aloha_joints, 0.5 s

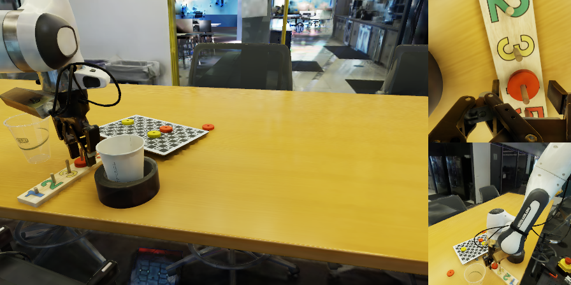R joints -1 11 18 -148 -11 159 39, 419 143 24, 0 1 -100, 21 98 0, 56. Camera -8 -364 349, 83 34 -44, 38 -93 -1
[-0.026, 0.193, 0.317, -2.585, -0.198, 2.774, 0.679, 0.67]

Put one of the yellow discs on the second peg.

[-0.068, 0.070, 0.338, -2.477, -0.056, 2.534, 0.468, 0.66]
